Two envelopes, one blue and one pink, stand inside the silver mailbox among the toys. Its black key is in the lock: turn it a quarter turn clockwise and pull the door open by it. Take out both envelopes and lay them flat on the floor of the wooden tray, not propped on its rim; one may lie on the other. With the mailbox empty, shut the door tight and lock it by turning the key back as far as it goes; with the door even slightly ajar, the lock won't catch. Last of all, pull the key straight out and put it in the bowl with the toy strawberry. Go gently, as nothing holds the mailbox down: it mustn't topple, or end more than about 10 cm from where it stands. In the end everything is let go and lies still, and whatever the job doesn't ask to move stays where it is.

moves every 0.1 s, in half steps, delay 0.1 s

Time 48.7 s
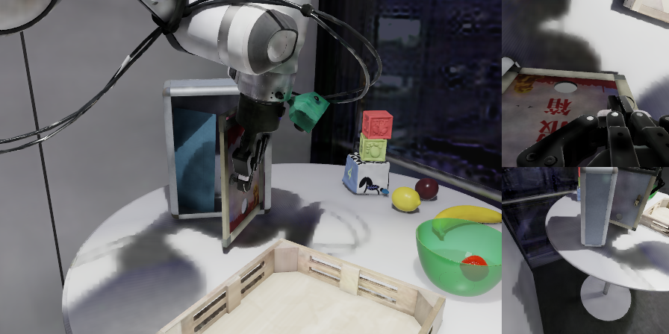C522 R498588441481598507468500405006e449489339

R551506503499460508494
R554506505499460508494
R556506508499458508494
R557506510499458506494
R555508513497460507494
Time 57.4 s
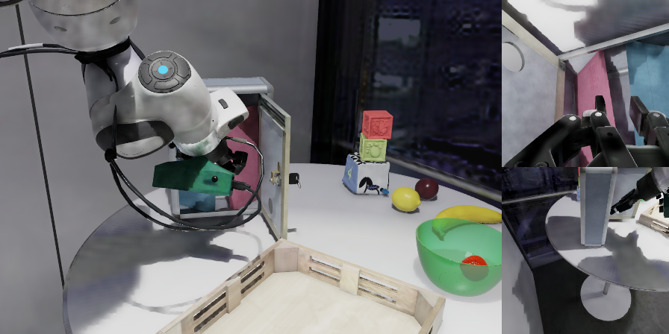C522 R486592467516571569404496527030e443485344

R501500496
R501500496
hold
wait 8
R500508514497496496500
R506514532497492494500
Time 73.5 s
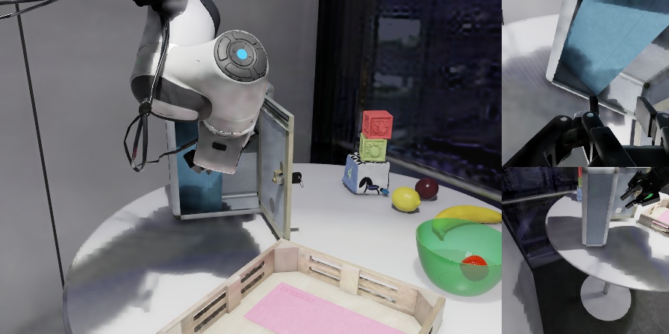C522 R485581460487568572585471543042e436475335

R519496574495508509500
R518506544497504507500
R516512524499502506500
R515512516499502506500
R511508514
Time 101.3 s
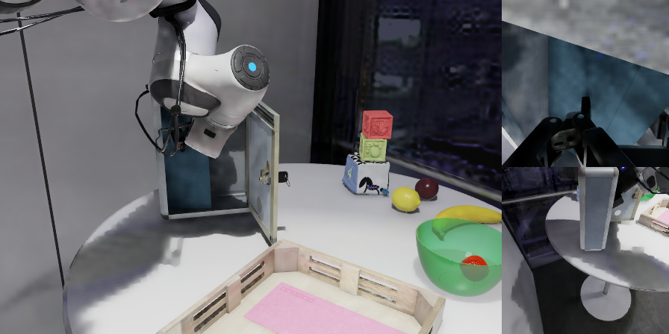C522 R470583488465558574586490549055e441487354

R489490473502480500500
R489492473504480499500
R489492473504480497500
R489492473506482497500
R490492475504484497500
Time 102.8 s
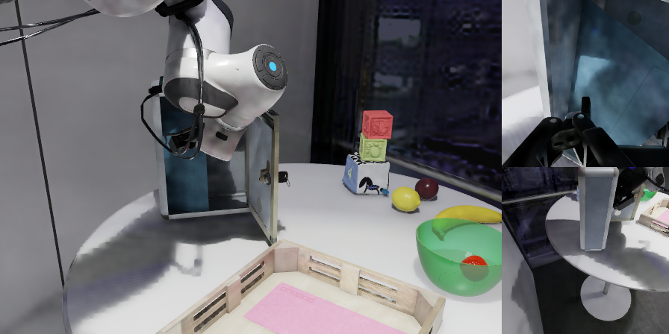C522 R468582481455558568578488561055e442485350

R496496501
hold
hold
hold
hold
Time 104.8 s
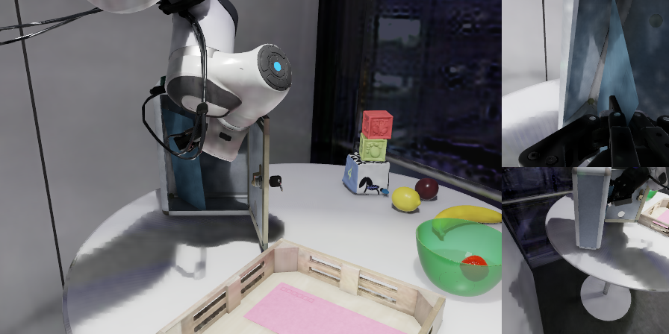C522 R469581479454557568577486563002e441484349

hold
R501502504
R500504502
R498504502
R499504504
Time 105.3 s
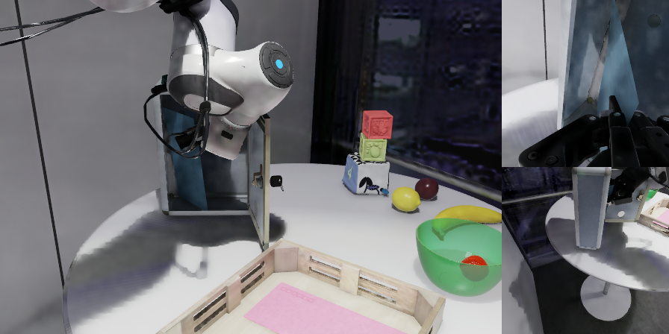C522 R469581479454557568576486563002e441485349

R499504504
R499502504
R501502504
hold
hold
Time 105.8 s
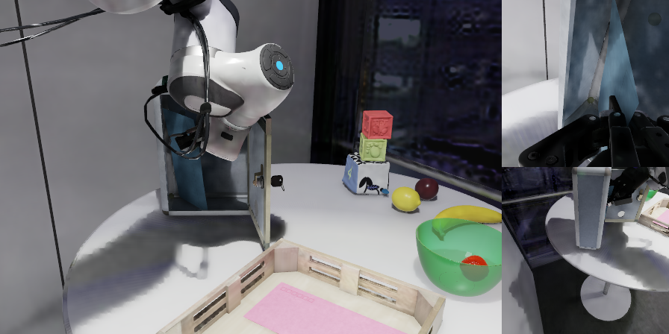C522 R469581479454557568576487563002e442485349

hold
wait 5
R500486500
R500472500
R501462492500504498498
R499456482500510498498
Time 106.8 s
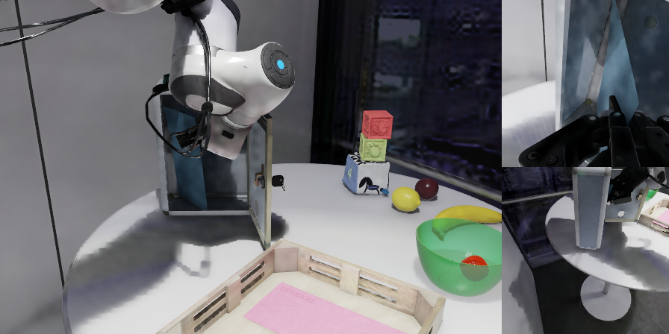C522 R470580480454557568577487563002e441485349

R498464456498522498498
R498472433498534498498
R498488395498536498498
R497498365495532495498
R499502334495524493498
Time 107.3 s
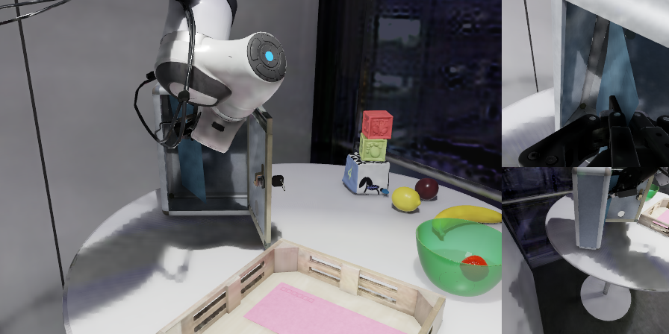C522 R471574475462554575585488552002e436478345

R502498317492520489498
R508476314491494483498
R513456319490472477498
R525442329491452469498
R536440337493440463498
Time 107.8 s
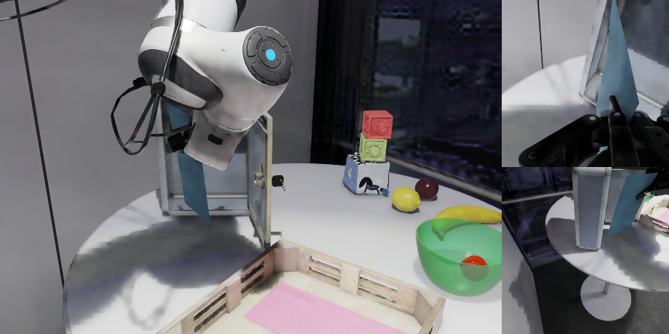C522 R475571447464558573583485553002e424468335

R549446349499436458498
R557450360504436455498
R564464367513438449498
R567474371519440446498
R567488373526446443498
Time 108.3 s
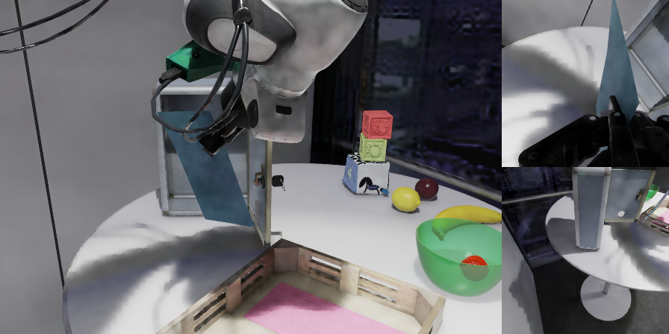C522 R486562419456570557551467580002e419465330

R565496375532450442498
R562508379538456439498
R559518382542460438498
R550532390546468437498
R546540403550474436498
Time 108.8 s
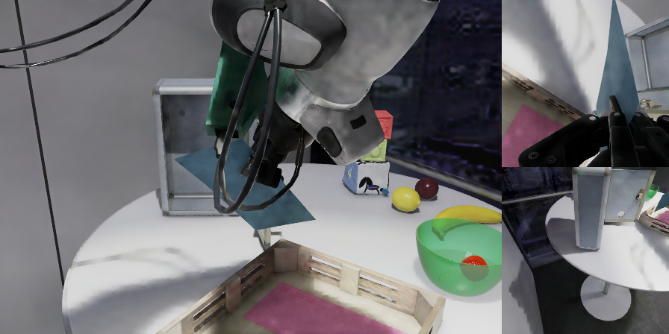C522 R501563397464572560510439579002e420465325

R542554414554480436498
R537562422556482435498
R533580435556484435498
R531594444556486437498
R524598463544490450498
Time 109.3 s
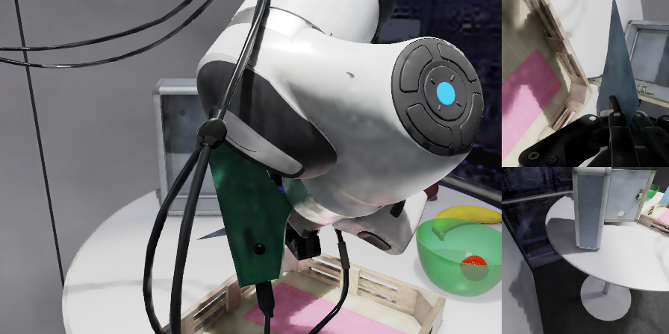C522 R508573380479559578474419553002e423466318

R517598479534494460498
R513568494520498474498
R511538502511500482498
R511510504506502487498
R515496503502504487498
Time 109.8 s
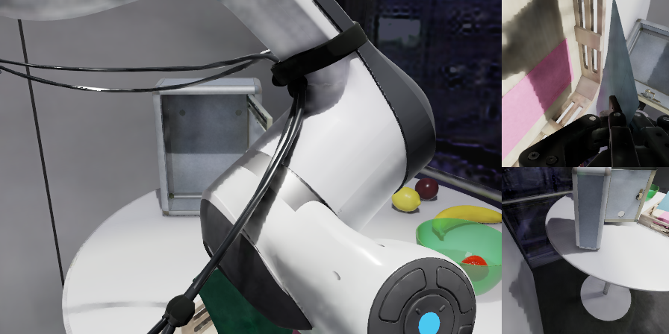C522 R509587376483547587459417537002e433473311

R514492502500504490498
R511494502500504490498
R506496501501504492498
R500496502499502494498
R496498499
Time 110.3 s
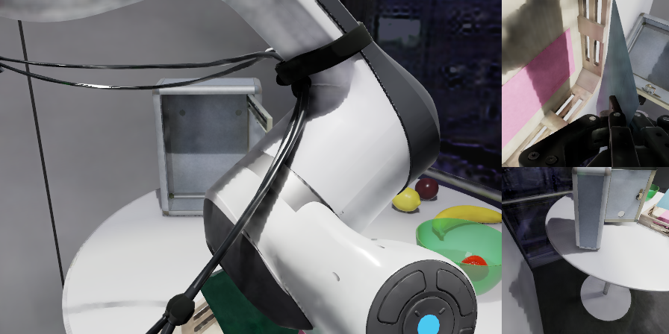C522 R512587376486547587456418537002e433473311

R491500497
R489500498
R492502499
R494500499
hold
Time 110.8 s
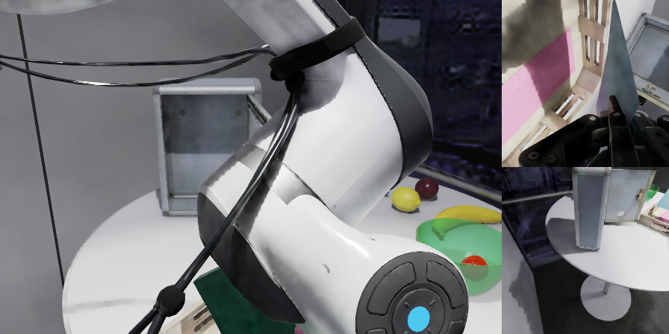C522 R511587376487548587456419538002e432473311

hold
hold
hold
R500518502500502500498
R496538503500504498498
R495556505
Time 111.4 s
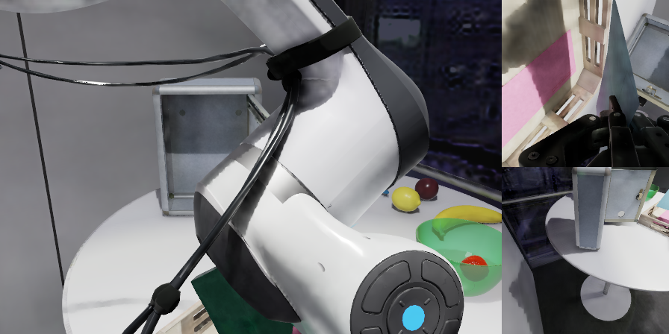C522 R511587376487548587456419539002e432473311

R491570508500504498498
R496572511
R498572513502502500498
R502566512
R506560509
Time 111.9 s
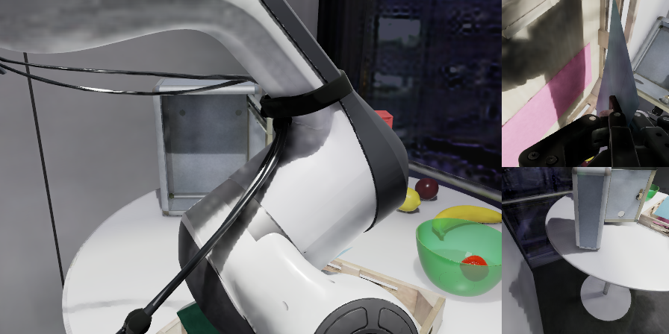C522 R508597376491550586455420541002e435475310

R508554509
R509550507502500500498
R512536508
R514526508
R514518508
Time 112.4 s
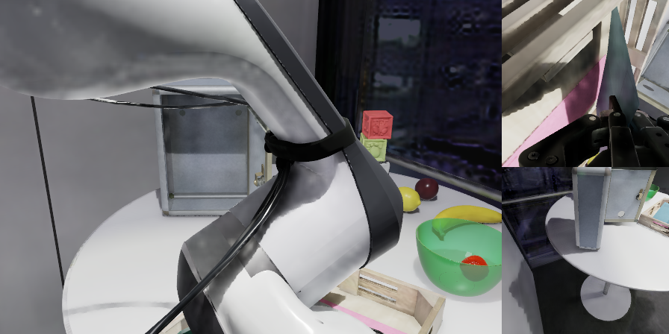C522 R507604376491550586456421541002e438478309

R515514505
R515512505
R515512505
R513510506
R509508507
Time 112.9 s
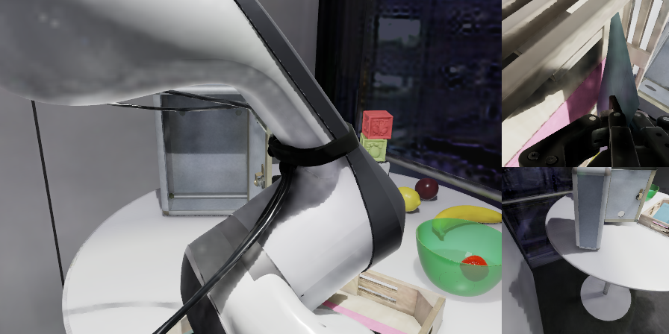C522 R508605377492550586455421541002e439479309

R505506503
hold
hold
R498496498
R496494499
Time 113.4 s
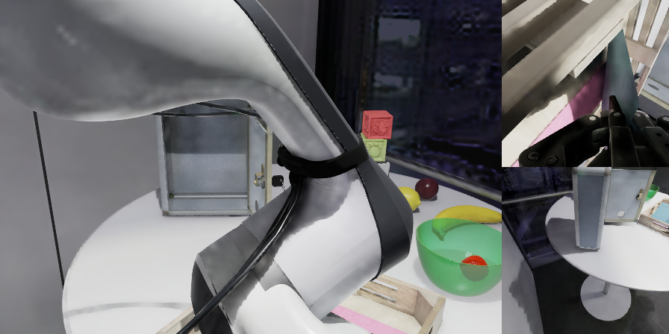C522 R509607378491549587455420540002e441481309

R496494499
R496494499
R496494499
R496494499
R496496499
R498496498
R497496496
R497496496
R497496496
R498498498
hold
R496500499
R496500499
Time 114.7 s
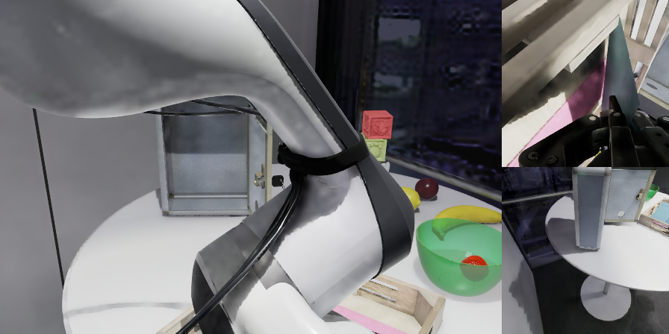C522 R510606377491549587455420540002e441480309

R496500499498500502535
R496502499498500502535
R496502499498500502533
R496502499498500502524
R498500498498500502515
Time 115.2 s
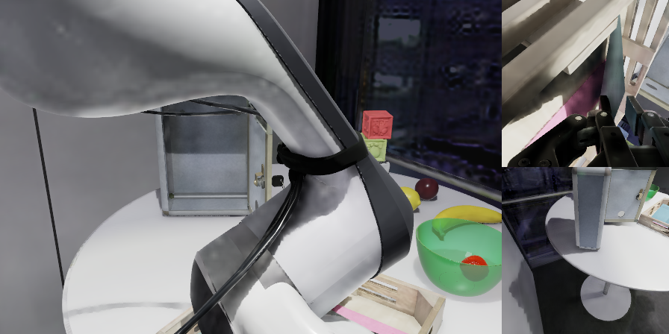C522 R509606377491549587455420540026e441480309

R500500498500500502506
hold
hold
hold
hold
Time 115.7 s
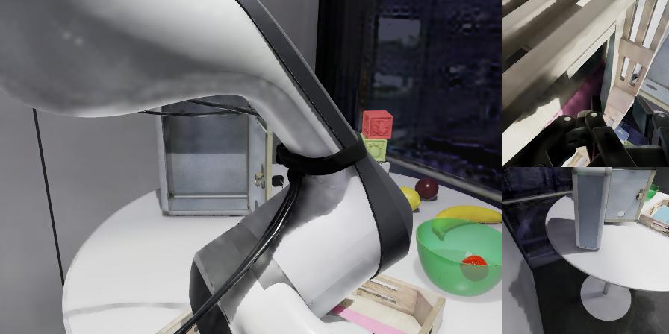C522 R509606377491549587456420540037e441480309

hold
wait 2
R516502489
R530504474
R546506463
R559508457
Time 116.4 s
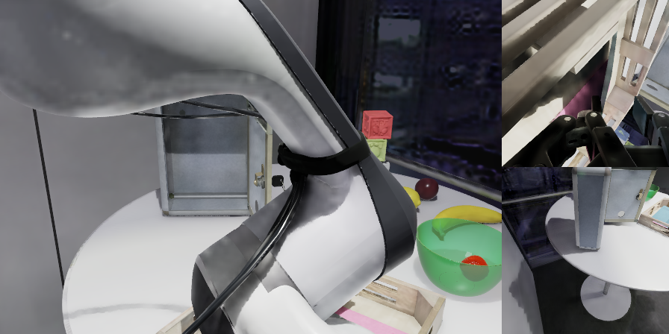C522 R510606375490550586456420541037e441480308

R555482466
R548456475
R541432501501490494500
R534414522498480486500
R528424542495462472500
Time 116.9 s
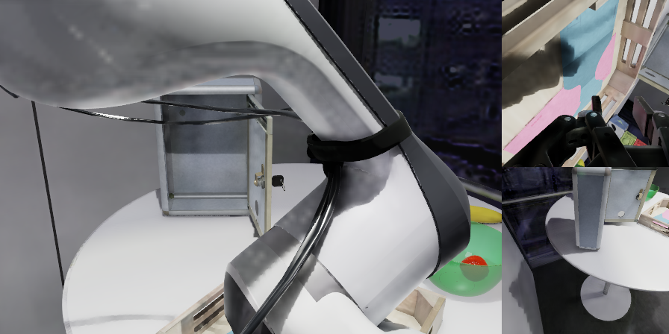C522 R517599369489549587454420539037e441481307

R523442559493450463500
R515468564494442456500
R509488561496438452500
R505500552499438449500
R504506544503438447500
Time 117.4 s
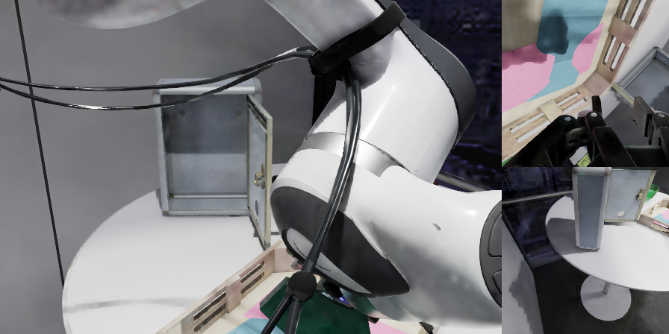C522 R519589377474558578428435524037e440478312

R505510540507436448500
R503510538509436448500
R503510540509436448500
R503508542509434450500
R504506546509434450500
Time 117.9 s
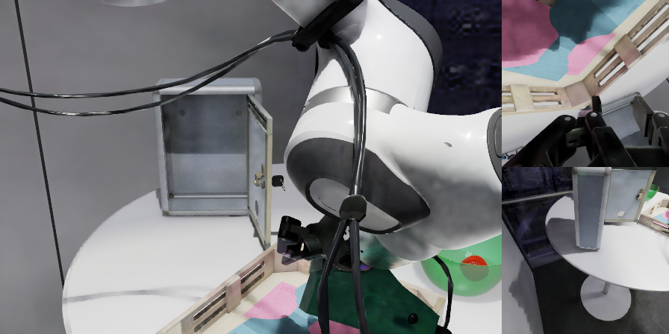C522 R516588382465567565408461491037e440478316

R505504550511432449500
R505502554512432451500
R506500558510432452500
R509496563510430454500
R512492569510430454500
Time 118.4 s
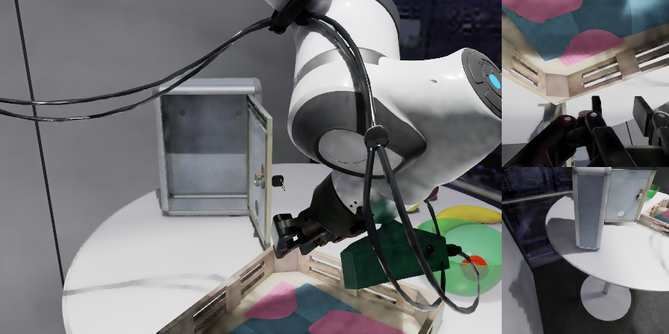C522 R514587389460576551414487451037e441478321

R515488576509428456500
R519484584509428456500
R522482594507426460500
R524480603506426462500
R528478615502424467500
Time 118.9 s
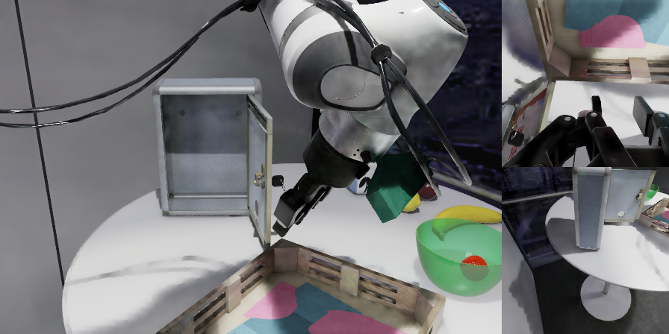C522 R514583401462587532443505418037e441479328

R532478624501424471500
R536478638497424474500
R542480649496424478500
R544486657495426481500
R547494662493430485500
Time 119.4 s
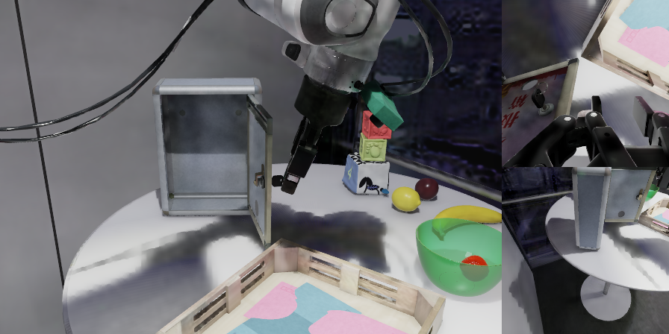C522 R516575421471595508488505401037e444485341

R537518640494444491500
R527542619495456495500
R522550579500472500500
R523546549505484503500
R523534526507492505500
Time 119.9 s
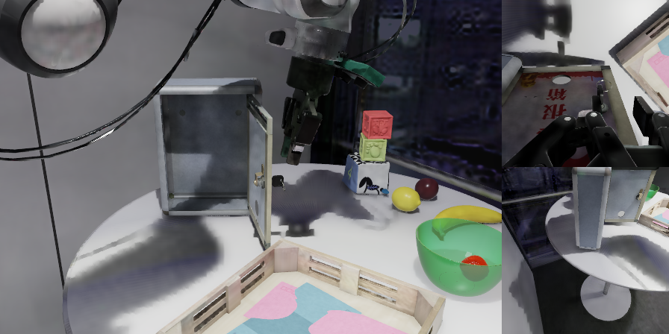C522 R517574441479597492517496402037e448501361

R521522515509494505500
R513518514507494503500
R505520517507494503500
R501520516505496503500
R498516514505496503500
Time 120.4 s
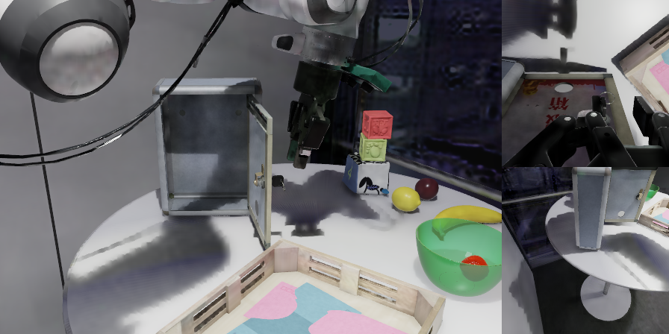C522 R520576442478597493519497402037e450507363

R498510511
R499502504
R498496502
R498494500
R498494498
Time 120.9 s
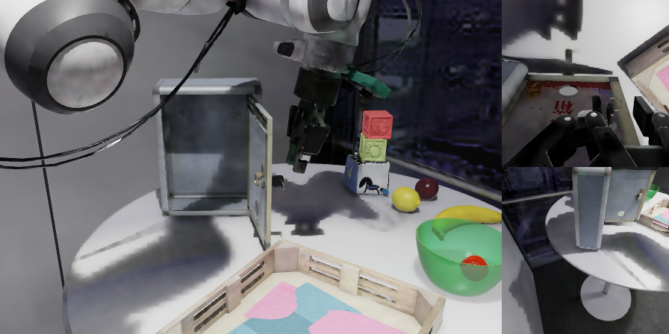C522 R520578444477597494521499402037e450509365

R497498496
R497498496
R497498496
R497498496
R497498496
R497498496
R497498496
R497498496
R497500496
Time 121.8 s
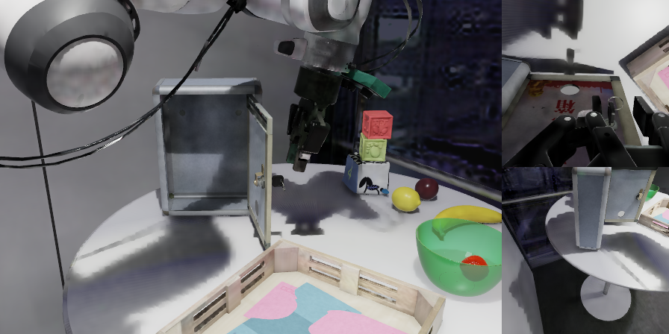C522 R520578444477597495520500402037e450509365

hold
hold
hold
hold
hold
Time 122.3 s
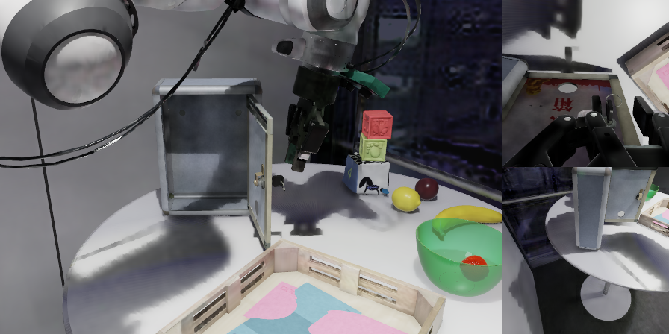C522 R520578443477597494521499402037e450508364

R503500504
R503500504
hold
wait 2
R492514499
R481528497
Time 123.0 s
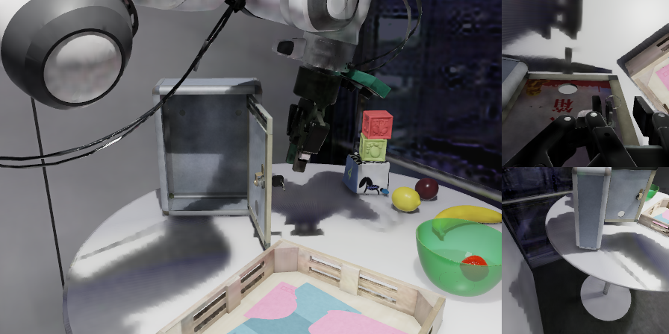C522 R520578443477597494521499402037e450508364

R475538494
R470538489
R470532489
R474520490
R477512494
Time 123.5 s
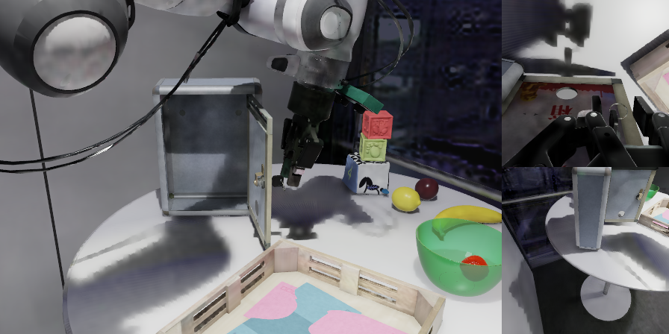C522 R517585443477597495521500402037e450505361

R479508498
R480508500
R480508501
R482510501
R484506501
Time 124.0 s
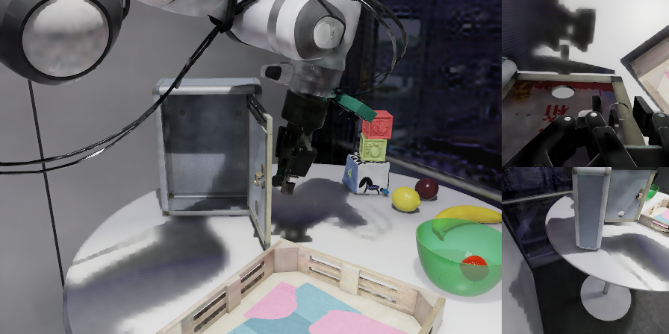C522 R515588441477597494521499402037e449502359

R488502502
R490496504
R493494505
R493492507
R493492509
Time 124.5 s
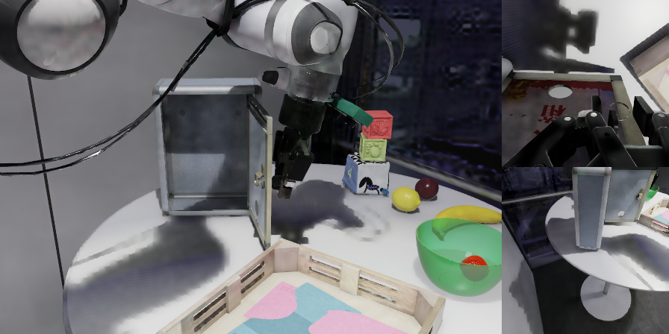C522 R514590441477597494521499402037e449501359

R495494507
R499496504
hold
hold
hold
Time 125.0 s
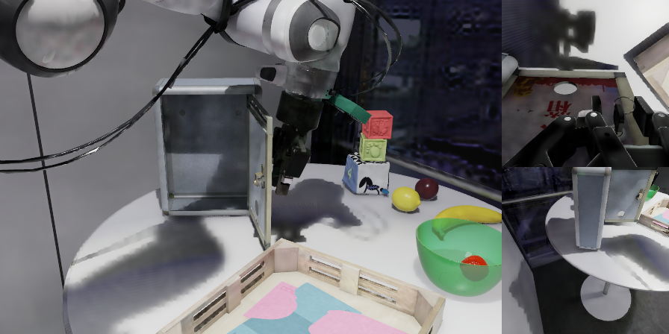C522 R513588442477597495520500402037e449500358

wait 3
R500502500500500500463
R500502500500500500463
R500502500500500500465
R500502500500500500475
R502502500500500500484
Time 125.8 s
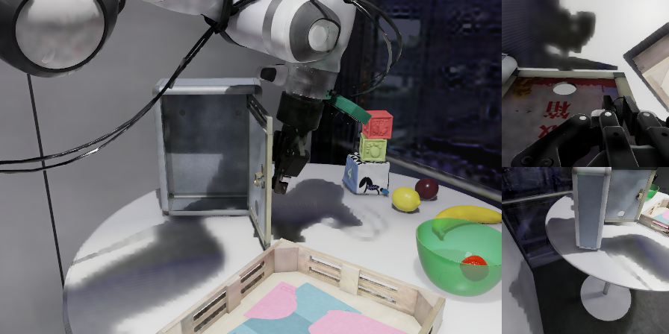C522 R513589442477597495520499402011e449500358

R502502500500500500493
R502502500500500500494
R502502500500500500494
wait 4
R493500497500514500494
R487500494500530500494
R472502491500540500494
R457500487500542500494
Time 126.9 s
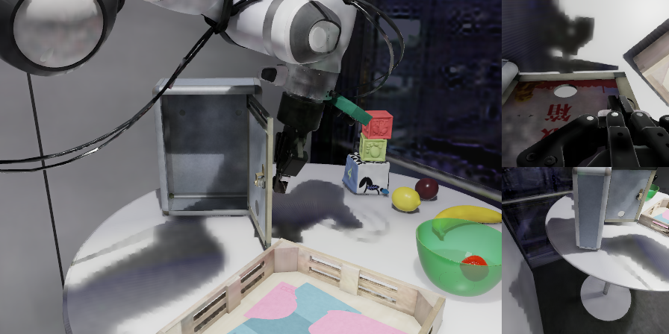C522 R513589441477597496513499401006e449499357

R443498488500542500494
R435498489500544500494
R431498490500544500494
R432498492500544500494
R432500496500544500494
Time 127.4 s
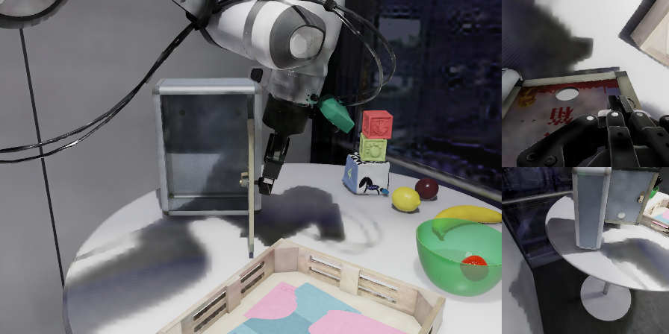C522 R506589440477597502487499401006e445490352

R433500500500544500494
R434500504500544500494
R436498505502544500494
R437498509502544500494
R439498511502544500494
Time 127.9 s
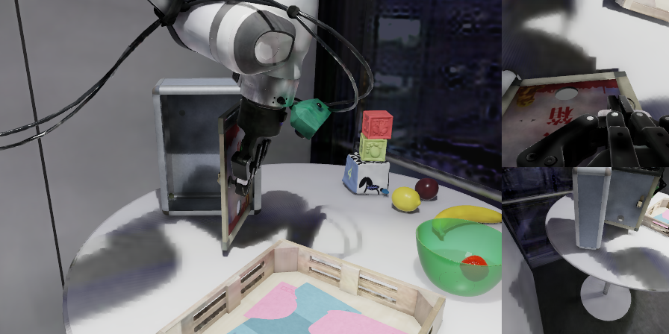C522 R496589440477597508461498408006e438481349

R442498514502544498494
R444496518502544498494
R445496522502544498494
R446496526502542498494
R448496529502542498494
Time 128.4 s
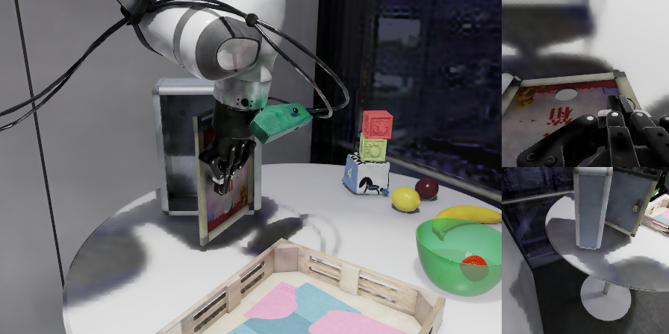C522 R487589442480597513439498420006e432476348

R451494531502542498494
R453494533502542498494
R455496534502542498494
R458496536500544498494
R462496537500544500494
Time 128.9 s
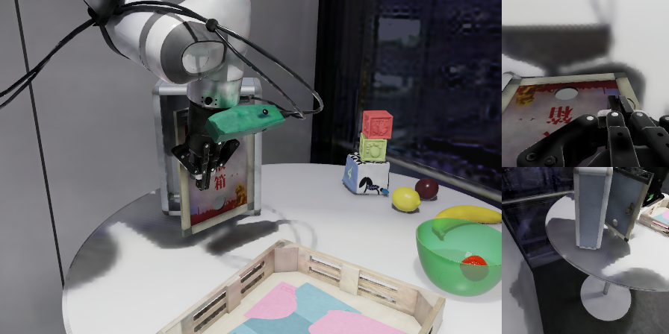C522 R477589447485597518419499441006e425472349

R464496539500542500494
R466496540502542500494
R468496540502540500494
R470498540500538498494
R472498539500536500494
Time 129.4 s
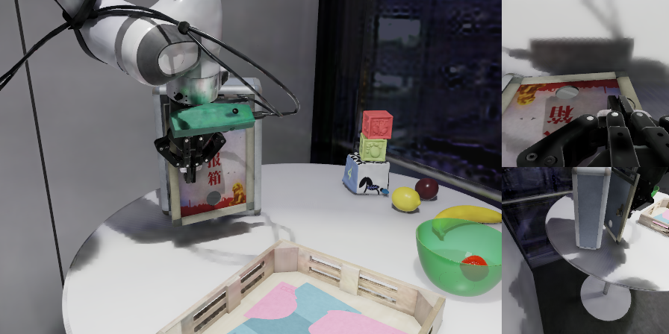C522 R471589455490597522406499465006e421471351

R476498539498534498494
R480498538498532498494
R482498538498530498494
R484498537498528498494
R485498539498526498494
